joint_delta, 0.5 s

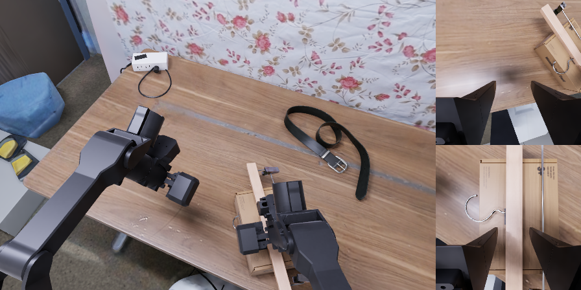R joints 27 111 88 -46 -1 -3, 399 -38 97, 32 19 -93, 51 -86 0, 46. L joints 1 101 93 -63 13 7, 395 217 173, 31 -23 -92, -17 -97 18, 50. Camera 143 13 783, 54 19 -82, 35 -94 1

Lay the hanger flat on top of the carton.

R474416571344491476521 L500500500500500500501
